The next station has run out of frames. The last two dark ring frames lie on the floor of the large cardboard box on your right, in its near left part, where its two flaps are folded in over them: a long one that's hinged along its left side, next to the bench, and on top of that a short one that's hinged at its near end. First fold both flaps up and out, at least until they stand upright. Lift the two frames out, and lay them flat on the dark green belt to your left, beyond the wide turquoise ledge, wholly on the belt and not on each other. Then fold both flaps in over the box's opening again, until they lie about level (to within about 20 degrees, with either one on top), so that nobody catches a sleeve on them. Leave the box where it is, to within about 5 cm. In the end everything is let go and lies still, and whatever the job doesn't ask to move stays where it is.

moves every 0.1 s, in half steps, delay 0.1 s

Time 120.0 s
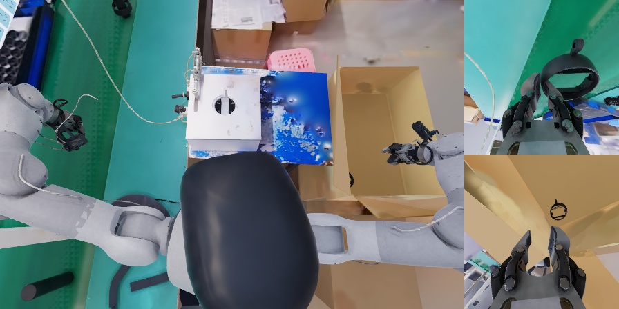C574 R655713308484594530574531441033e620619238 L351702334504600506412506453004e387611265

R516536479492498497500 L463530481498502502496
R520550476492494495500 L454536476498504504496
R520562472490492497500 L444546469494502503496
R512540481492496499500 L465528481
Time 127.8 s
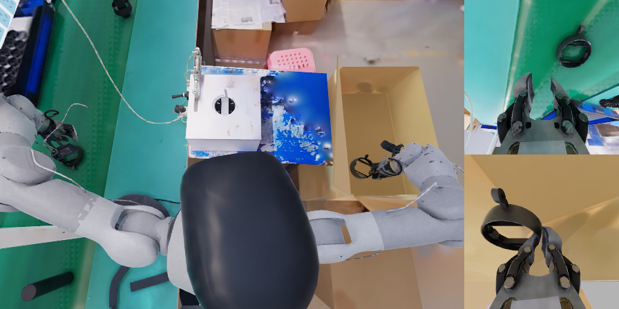C574 R660743297491599506587511451004e626633248 L341707329502600503411503454033e386615269

R513448513512510503497 L531476515502498498500
R507436517513514507497 L541470519504496496500
R510426523516514505497 L548462526504496496500
R501416530518514506497 L558454529504494496500e530462501
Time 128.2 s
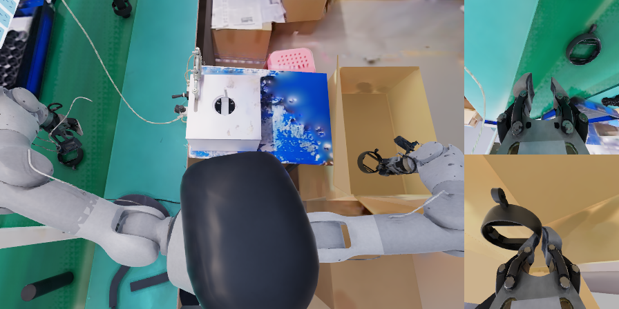C574 R660733299488598514582518446004e625628244 L347703332504600505412506452033e389611268

R489408535519516508497 L567448534506494497500e536458499
R474408542517514507497 L567444534506494499500
R460414543514512505497e473456484 L567448534506494497500
R454430542512508503497e473460492 L562454531506496497500
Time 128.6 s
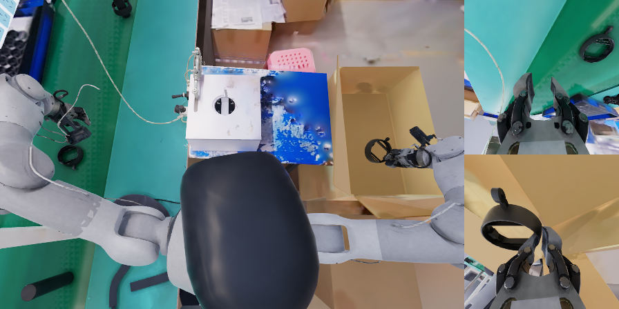C574 R655714308484594529573531439004e621621239 L362691340506599510416511448033e395603267

R455446538508504503497 L554462527504496496500
R455454536506504502497 L548466524502496496500
R472468526 L531476515
R470468526506502501497 L531478513502500496500
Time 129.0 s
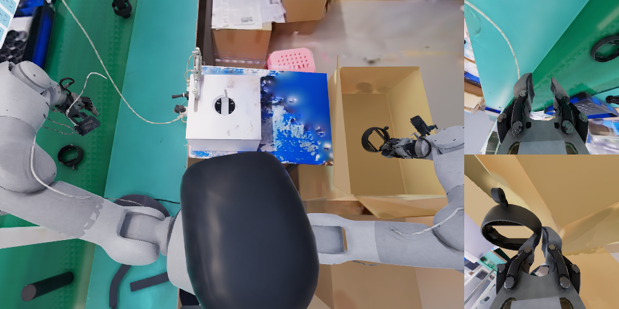C574 R647706314483593533571535438004e617616238 L370686344508599513417514446033e399600267

R459462533506504502497 L543476516502498494500
R451452538506502501497 L550468520502498494500
R468468527 L535478515
R468468527504502500497 L533480513501500494500
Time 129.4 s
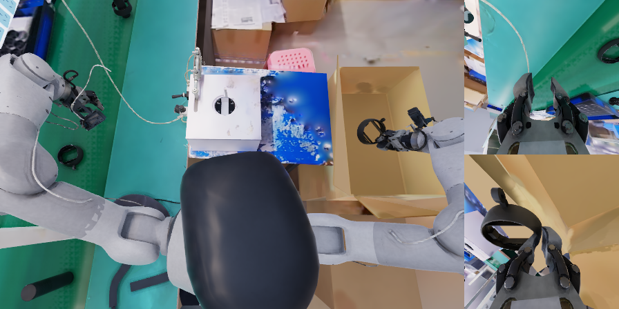C574 R639698320482591536569538438004e614612237 L378680347511598514418517445033e401598267

R459462533506504502497 L543476514501498490500
R451454538506504501497 L549472518503498492500e522488506
R468468525 L533480513e520490506
R466470525504500500497 L531482509501500494500
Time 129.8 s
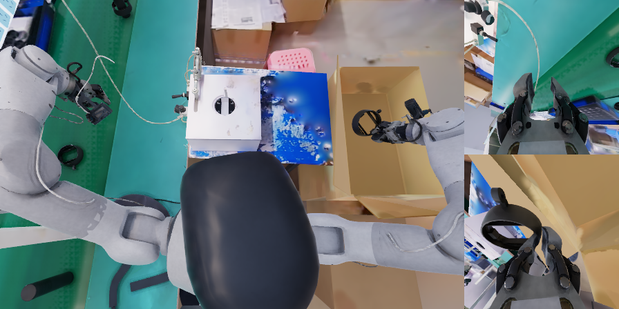C574 R631691326482590539567541437004e611609237 L386676350516597516420522444033e404596267

R457464531506502502497 L543480510499498488500
R449456538506504502497 L551474516501500488500
R468470525 L533482511501500494500
R464474523504500502497 L535486509499500490500
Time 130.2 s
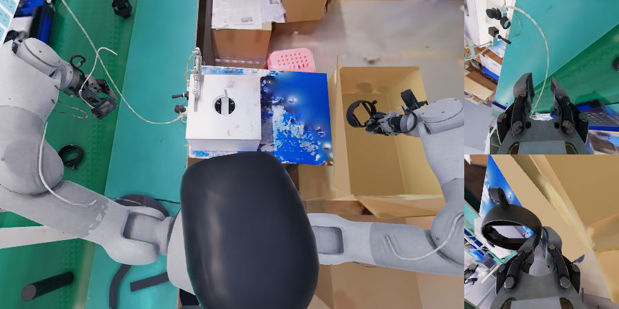C574 R622685331481588542564544437004e609607237 L394672352523596516423528443033e405596268

R452470526503500506497 L549482510499500486500
R445464529503500506497 L555478513499502486500
R443466527503498508497e483486515 L557478511500502482500
R440468527501496510497e485488517 L561480511498502480500
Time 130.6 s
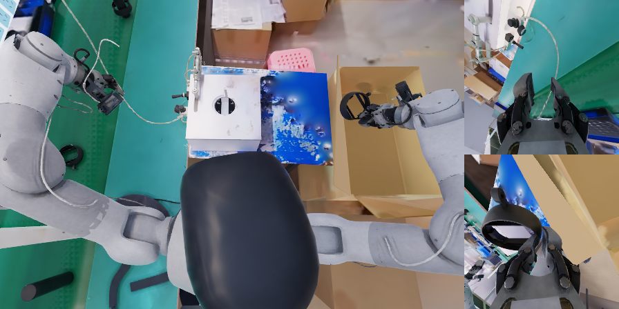C574 R613679336476586544561549438004e608606238 L403669354532594515425535443033e406596269

R446474524499498510497 L553484509498502482500e505502510
R444474521501496512497 L555484509498502482500
R436476521501494516497 L562484507498502480500
R444480517501494514497 L556486507498502482500
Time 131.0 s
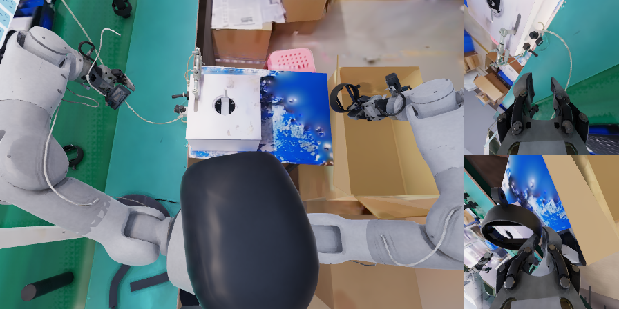C574 R601674340467584544558555439004e606605241 L415666356545588513431544443033e406597270

R443484513498492518497 L556486507498504480500
R435484513496492522497 L564484507496504476500
R445488511498494518497 L554486505498502480500
R443492509498490520497 L554486505498502480500
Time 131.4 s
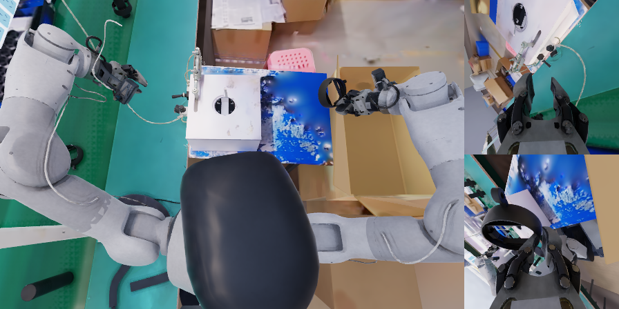C574 R589670342454579541553561441004e607606244 L427663357559580511437553444033e406598273

R433492506496488526497 L564484507496502476500
R443494507496490522497 L556486505496504480500
R443494507496490522497 L554486505498504482500
R431492506496488526497 L562482507498502478500e483518509
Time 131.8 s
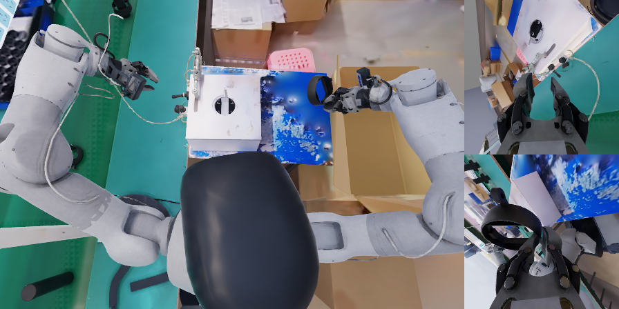C574 R577669343439571535546568443004e609608248 L438660358570571508445561443033e405600275

R441494505496490522497 L554486505498502480500e481520508
R443494507498490522497 L556484505498504478500
R433492508498488526497 L566482506496504476500
R441496505496488522497e497512532 L554488505496502482500
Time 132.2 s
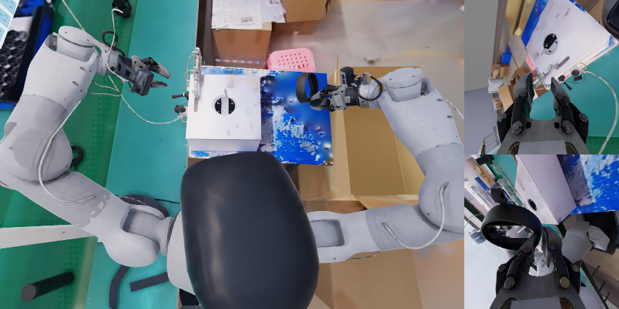C574 R564667344425559528538574445004e610612254 L450656360581559506454568443033e403603277

R441496505496490522497 L554488505498502482505
R433494506496488524497 L564484505498504478505e491522517
R442494503496488520497 L556488503498504480500e491524515
R443494505496490522497 L556484505496502478500
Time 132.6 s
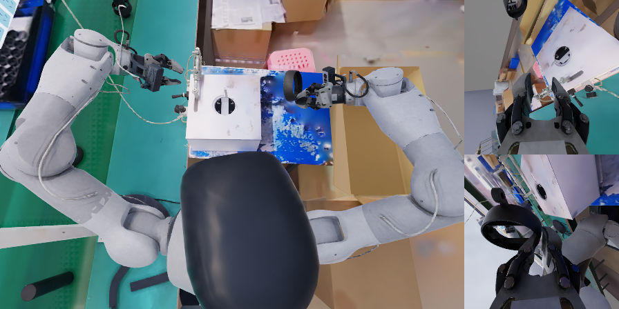C574 R552666345414546520530578445004e610615261 L462654361588547504464573442037e403606280

R433492506496488526497 L564482505496504478500
R442498503496490522497 L556488503498504482500
R441498505496490522497 L556488505498502480500
R431492504496488526497 L562484505498502476500
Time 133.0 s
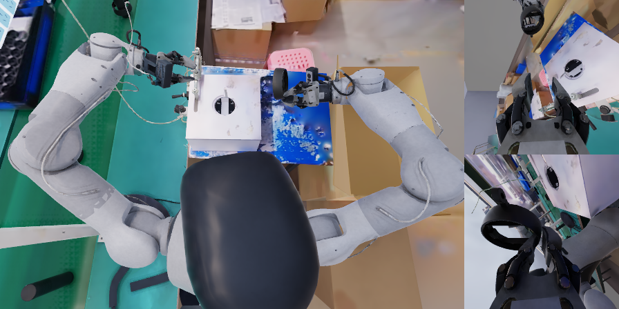C574 R540664346406531512520581445004e610619269 L473650362595533502475577441037e404610284

R440496503496488522497 L556490503498504482500e500526522
R440496503496488522497e492536544 L556488503498504482500e502526524
R437494505496488522497e490538545 L556480505498504478500
R443494505496490522497 L552486504498504482500
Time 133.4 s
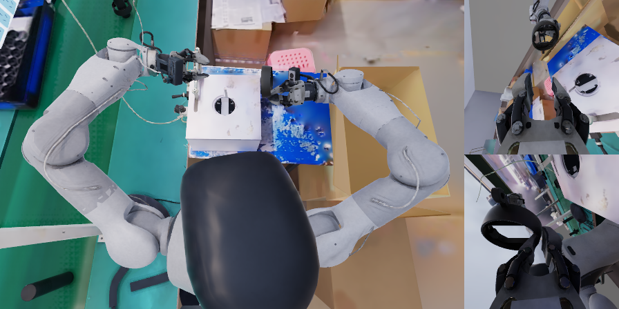C574 R526662347401513503509582444004e607625278 L486647364599516500487579440037e405614288

R468498503497494512497 L530494503499502490500
R472500502497496510497 L524494502499502492500
R470496503499496512497 L526490502499502490500
R468498501499494510497 L528492502499502490500
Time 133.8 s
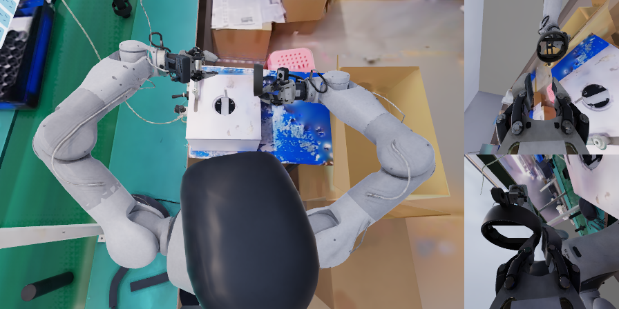C574 R521662347400505500504582443004e606629282 L491646364600509498491579439037e407616291

R476498502499494508497e498526518 L522492502499500492500
R480498502499496506497e503528512 L518494502501500494500
R484496505499498508497 L516494499501502494500e497514508
R484496503499498506497 L516496499499502494500e497516508
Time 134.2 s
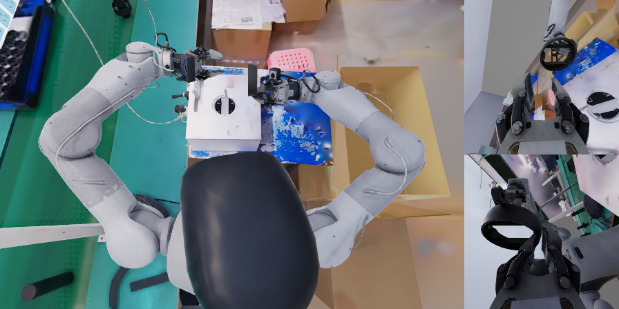C574 R516661347400498496501582442004e604633286 L496645364600504498495579439037e408618293

R484498503499498506497 L514492503499500494500
R484498503499498506497 L514494503501500494500
R488500501 L510496501
R494500499e506516502 L504498500
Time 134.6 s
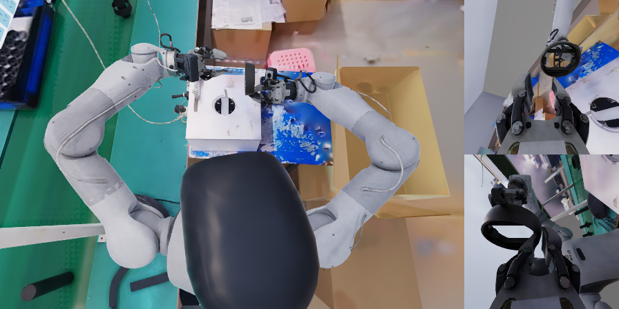C574 R514661348400495495499581442004e604635288 L498644365600501498498579438037e408620294

Re506514501 L500496500
hold
hold
hold
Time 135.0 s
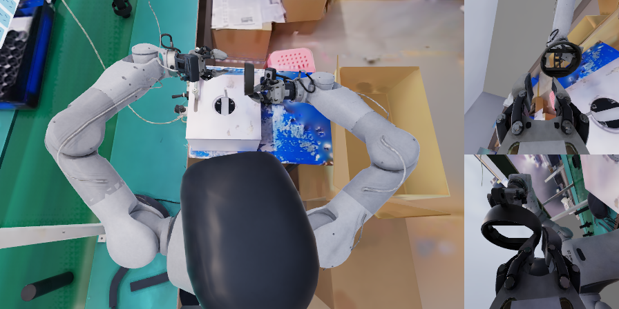C574 R513661348400495495499581442004e604636288 L498644365600500498498579439037e409620295

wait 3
L524498498
L548498498
L557500495
L547502496
L536502497
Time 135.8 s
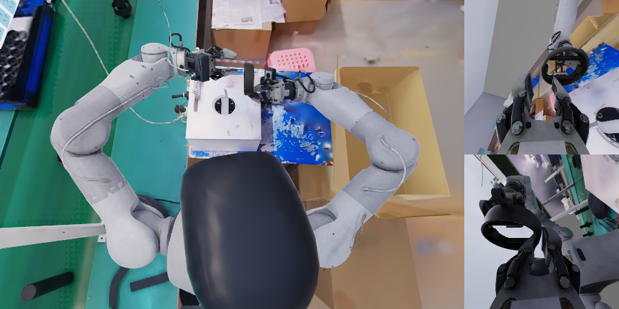C574 R513661348400495495499581442004e604636288 L507643365600500498499579439037e412619296

L522502498
L518502498
L518502500
L520502498
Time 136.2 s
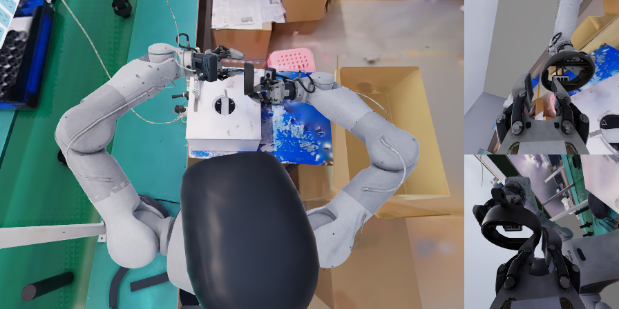C574 R513661348400495495499581442004e604636288 L511643364600500498499579439037e414619297

L516502499
L516500499
L516500499
L516500499
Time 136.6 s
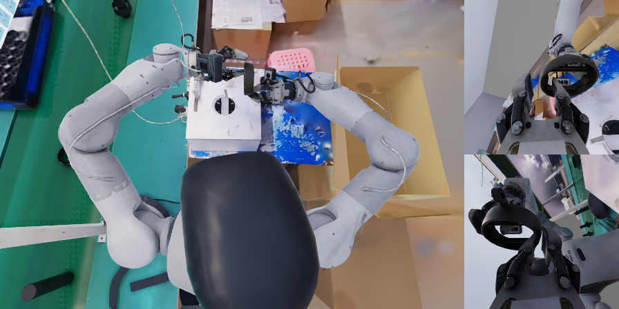C574 R513661348400495495499581442004e604636288 L515643364600500497498579439037e416619298

L510502501
L504502502500500500462
L500500502500500500462
L500500500500500500476
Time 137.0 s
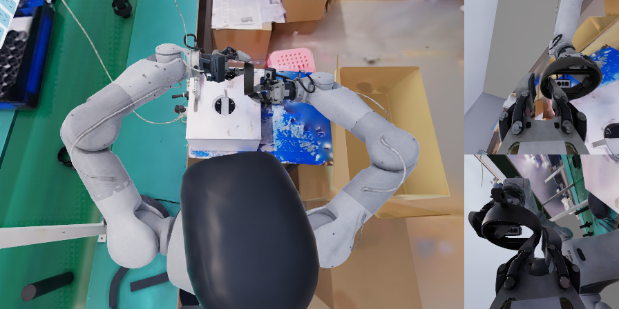C574 R513661348400495495499581442004e604636288 L516643364600500497498579439005e417619298

L502500500500500500495
hold
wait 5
R500500500500498500531
R500500500500498500531
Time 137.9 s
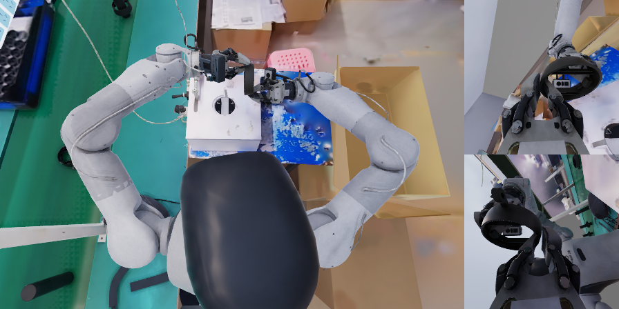C574 R513661348400495495499581442007e604636288 L516643364600500497498579439005e417619298

R498500502498500500523
R500498500500500500505
hold
hold
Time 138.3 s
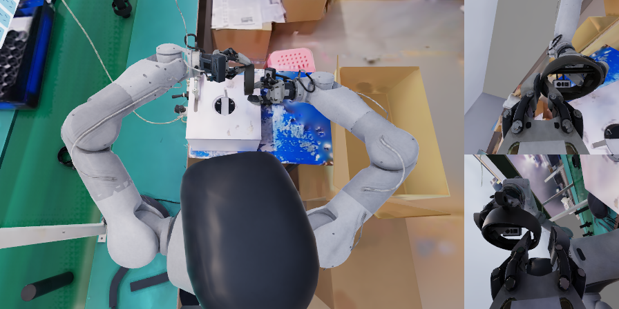C574 R513661348400495494499581442033e604637288 L517643364600500497498579439004e416619298

hold
R522500502 L468500501
R544502502 L438500501
R557504509 L423502506
R536502507 L454504502
R530506505500502496500e519514490 L456508500499498508496
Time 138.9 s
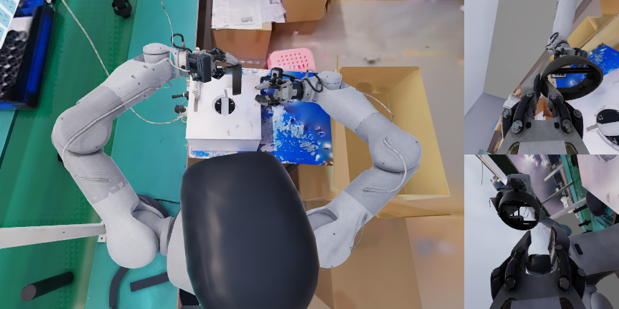C574 R520661348400495494499581442033e607637286 L506643364600500497498579439004e411619296

R534508499503500492500e521514486 L440512495501498516496
R540506503503502492500 L426510500503496516496
R530508499505500488508 L428512496502496520496
R526512496507500485508 L430518494502496524496
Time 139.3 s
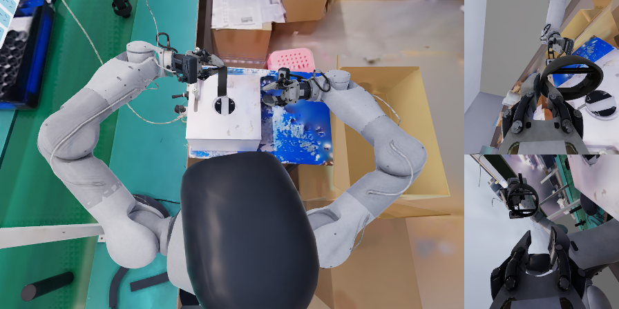C574 R526663347400501493505582444035e609639284 L494646363599511498490579439004e406617291

R522512496505500484505 L432514494504498522496
R522512496505500484507e513502487 L432516494504498522496
R523514494507498483506e515504485 L428516496502496524496
R520510496507500485500 L430514496502494524496
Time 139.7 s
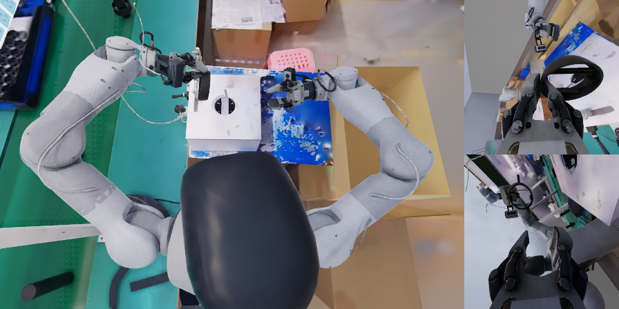C574 R531667346401514492516584448044e611637282 L480650362596528499477577441004e402613286

R520510496507500485506 L430514498504496524496
R521512494507500485506 L428516494504496524496
R521514494505500484500 L430516496504496524496
R521514494506498482506 L430514494502496524496
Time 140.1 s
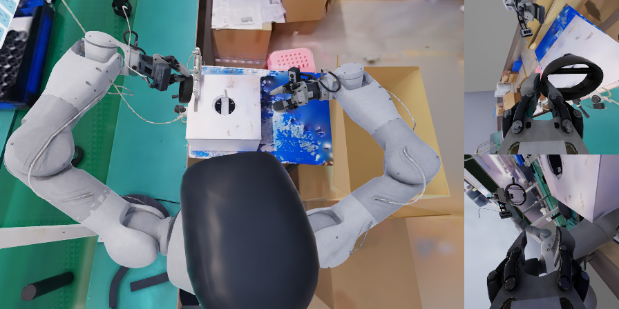C574 R534669345404526492526584452051e612635279 L466654360589545503464574442004e400610280

R523516494506498482505 L430514496502496524496
R521514494505500484500 L430514496504496522496
R519514492506500482506 L430516496504496522496e486494477
R521514492507498483506 L428516494504496524496
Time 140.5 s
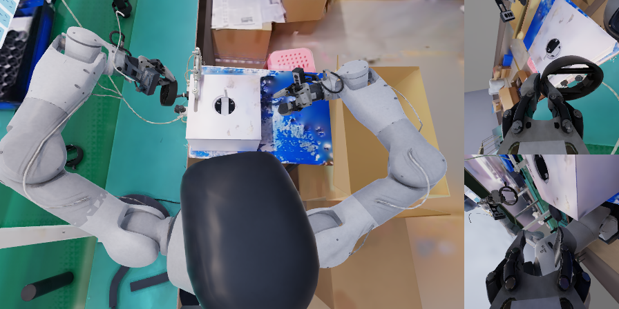C574 R539673343409540493539581457057e613632277 L450658359578562505451566443004e398607276

R521514494507498485500e509498487 L430512494504496522496
R521514494505500484506e509498487 L430512494504496524496
R519512494507500485506 L428516494504496524496
R519512494507498483500 L432514494502496522496
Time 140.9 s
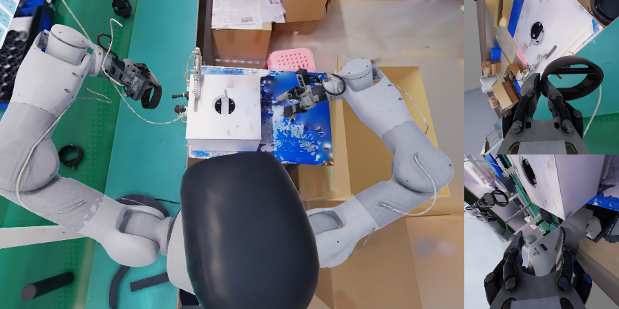C574 R542676342414550494548578461064e614631274 L438661358567574508442559444004e397605272

R521514492506500482506 L430516494502496522496
R521514492506500482505 L428516494504496524496
R519514492507498485500 L432514494504496524496
R519514494507498485506 L432516494504496524496
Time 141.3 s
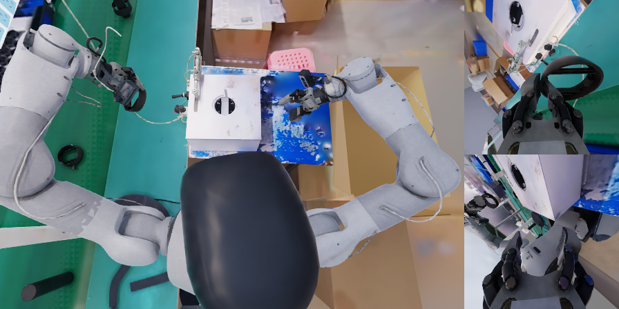C574 R547679340422562496560573466070e614628271 L422664356551585512433548443004e396603269

R521514494506500482506 L428518494504498524496
R521514494506500482500 L432518492502498524496
R519514492507498483506 L432520492502498522496
R519516492507498483506 L432524492502498522496
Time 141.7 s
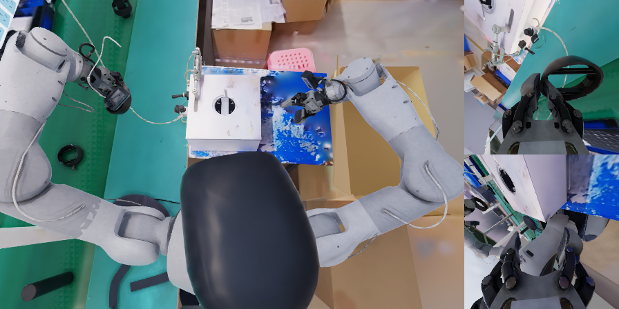C574 R550682339429570498567567469077e615626269 L409668355538592514427539444004e397602267

R519514492505500484500 L434526492502498520496e510488497
R521514492506500482506 L438530493500500518496e512490501
R521516492507498483505 L435534490498500520496
R519514494507498485500 L439534491498500518496
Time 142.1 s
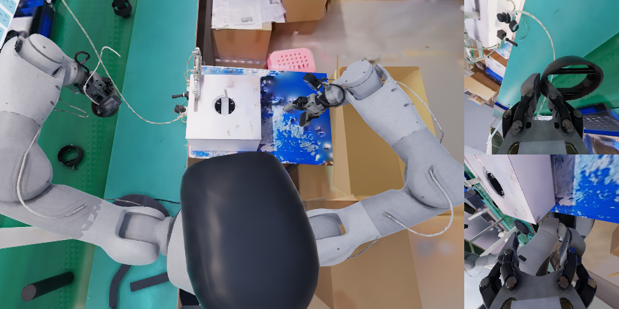C574 R554685337438579501576560473084e615623266 L396673354524596515422528444004e398600266

R519514494506498482506e491478487 L443538491499502516496
R521516492506498480506e489476487 L441546491499502514496
R521516492506498482500 L445546491497502512496
R519514492505500484506 L447548491495504510496
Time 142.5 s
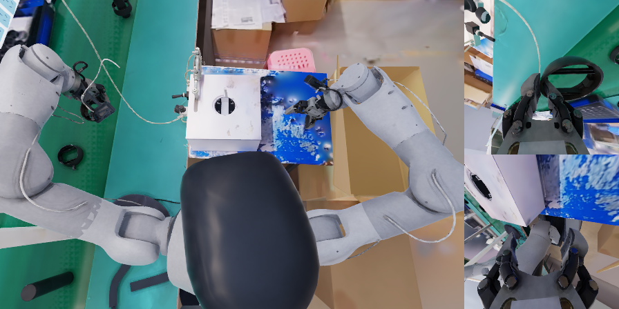C574 R559688336450586504584550478091e613620263 L383682352512598514418518446004e396602268

R519514492507500483506 L446552493495504510496
R519514492507498483500 L447554491495504510496
R519514492506498482506 L451556492495504508496e500520526
R521516492506498482505 L451558492494506505496e499524530
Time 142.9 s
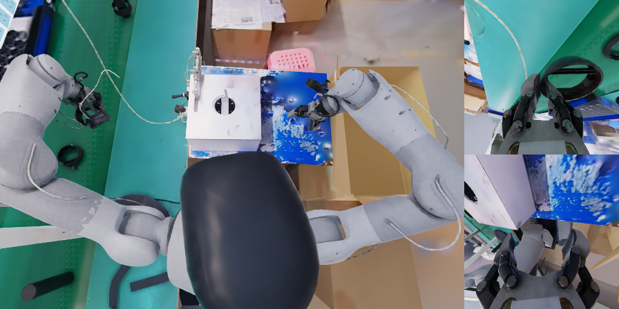C574 R562690334460591508589541480097e613618261 L375691351508599511415512448004e395606271

R521516492507498483500 L449560490491506507496
R510508495503500490500 L468538493496502504496
R510508495503500490506 L470538493496502504496
R517512493505500486506 L460548497496506504496
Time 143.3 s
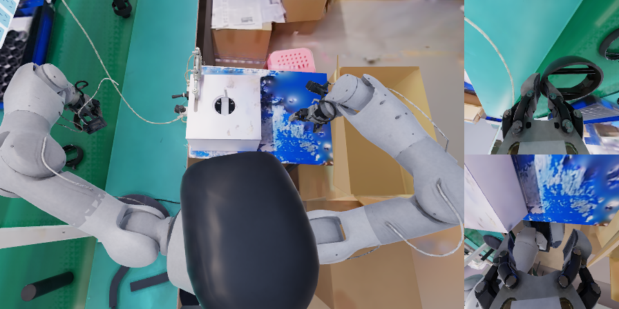C574 R566693333470595511593532483102e612616259 L366701350504600507413507452004e394612276

R519516492506498482500 L455562492494508503496
R513510493503498490500 L470540495496504504496
R513510493505500488506 L474540498496502504496
R521514494507500483506 L468550499496506504496
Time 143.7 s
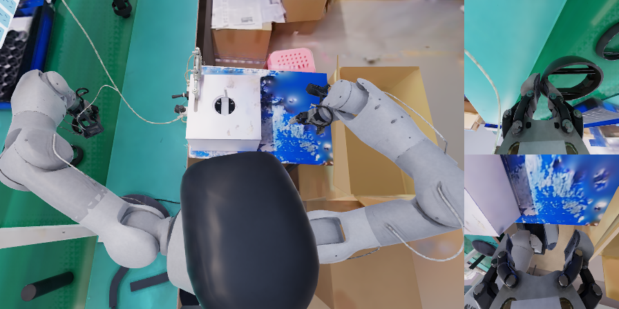C574 R568695332478597514596524484107e612614257 L360710349503600503411504455004e393618280

R519514492505498484500 L464558493496506504496
R521516490506498482506 L468560493496504504496
R525518490508498479505e485480489 L472564496
R517514491505498484500e487484493 L480548498498502502496
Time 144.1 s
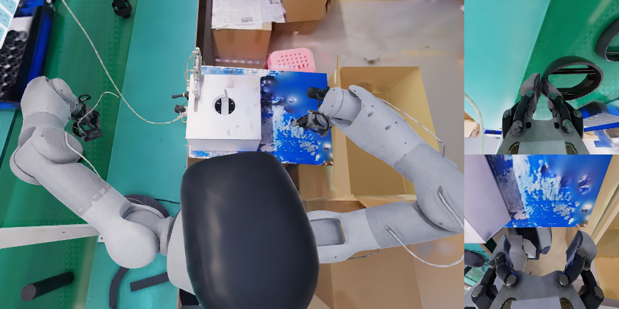C574 R573698331490598519598512486114e611613255 L354721348500600500409500458004e392625285

R519512492505498484506 L486542497e506530519
R521514492506498482506 L492542501
R517514489505498484500 L488542495
R510508495503500490500 L492526497
